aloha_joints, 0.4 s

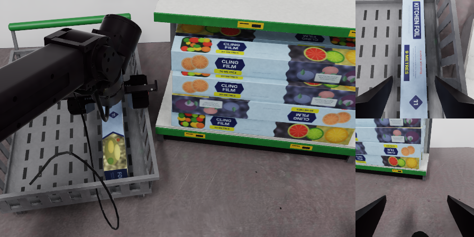R joints -3 5 0 -9 -2 0, 240 -314 111, 97 -4 -26, -4 -100 -1, 92. L joints -26 133 119 -46 -17 -25, 534 98 91, 55 4 -83, 7 -100 -1, 63. Camera -48 18 617, 71 -6 -70, -8 -100 0
[-0.461, 2.321, 2.084, -0.799, -0.301, -0.436, 0.69, -0.058, 0.092, 0.006, -0.155, -0.027, 0.004, 1.00]

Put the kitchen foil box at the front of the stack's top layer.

[-0.461, 2.328, 2.084, -0.797, -0.299, -0.434, 0.70, -0.058, 0.092, 0.006, -0.155, -0.027, 0.004, 1.00]
